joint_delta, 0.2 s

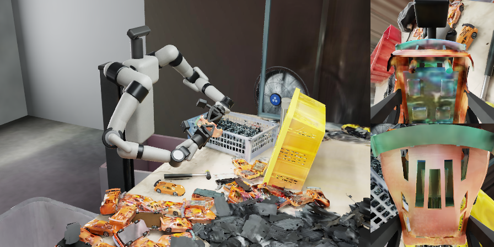R joints 13 44 -20 -115 -28 -51 -7, 353 -10 205, 34 92 21, 48 -36 80, 59. L joints -24 53 -43 -104 -7 -59 -42, 331 7 226, -23 -93 -29, -47 37 -80, 59. Camera 806 -1664 864, -31 89 -34, 94 33 0

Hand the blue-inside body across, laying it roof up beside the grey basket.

R496496498508498497501486 L500501499502498500498486
